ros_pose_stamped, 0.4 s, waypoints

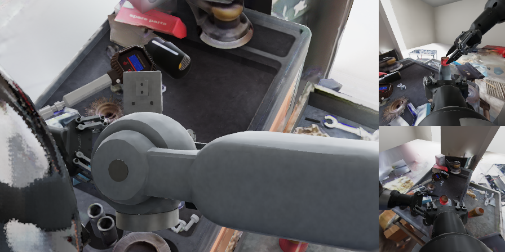R 351 202 183, 50 42 -76, 65 -76 1, 68. L 338 232 122, 63 -65 -42, -71 -70 0, 80. Camera 31 -119 790, 48 39 -79, 63 -78 0
right_pose: {position: {x: 0.3507, y: 0.2017, z: 0.1834}, orientation: {x: -0.878, y: -0.328, z: -0.329, w: 0.118}}
right_gripper: {position: 0.0683}
left_pose: {position: {x: 0.3376, y: 0.2325, z: 0.1217}, orientation: {x: 0.777, y: -0.326, z: 0.496, w: 0.209}}
left_gripper: {position: 0.0803}

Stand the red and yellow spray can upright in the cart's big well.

right_pose: {position: {x: 0.3366, y: 0.1920, z: 0.2000}, orientation: {x: -0.878, y: -0.328, z: -0.327, w: 0.123}}
right_gripper: {position: 0.0714}
left_pose: {position: {x: 0.3060, y: 0.2655, z: 0.1413}, orientation: {x: 0.778, y: -0.329, z: 0.493, w: 0.208}}
left_gripper: {position: 0.0763}
